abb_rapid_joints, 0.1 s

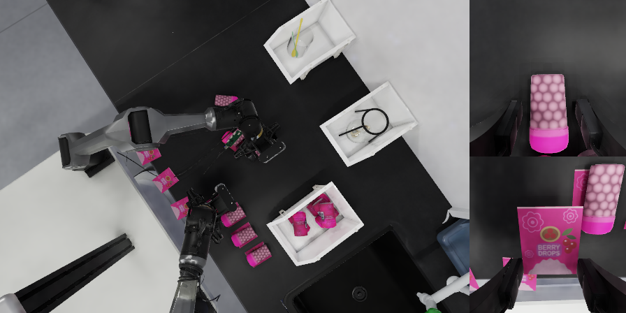R joints 47 102 -67 4 64 47, 205 -61 62, -6 0 -100, -1 -100 0, 52. L joints -25 143 -122 -26 65 73, 453 -2 17, 2 -42 -91, -100 -2 -1, 51. Camera 336 -26 935, 4 6 -100, 82 -57 0
T_ROB_R: MoveAbsJ [46.7,101.8,-67.1,3.7,63.7,46.6], vmax, fine, tool0;
T_ROB_R: g_MoveTo 52.0;
T_ROB_L: MoveAbsJ [-24.8,143.3,-121.9,-25.7,64.8,73.1], vmax, fine, tool0;
T_ROB_L: g_MoveTo 51.4;

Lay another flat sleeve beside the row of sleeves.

T_ROB_R: MoveAbsJ [43.5,110.8,-75.5,5.5,65.0,41.6], vmax, fine, tool0;
T_ROB_R: g_MoveTo 47.9;
T_ROB_L: MoveAbsJ [-24.8,143.3,-121.9,-25.6,64.8,73.1], vmax, fine, tool0;
T_ROB_L: g_MoveTo 52.3;
